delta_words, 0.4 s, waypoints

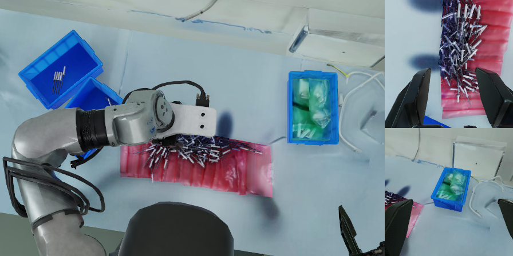R 281 769 10, -24 30 92, 97 4 24, 82. L -25 884 148, 27 96 -6, -9 -4 -100, 46. Camera 969, 0 98 17, 100 0 0

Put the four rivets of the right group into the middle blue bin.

L right 65 down 44 near 35 cw 7 tipleft 2 open 1
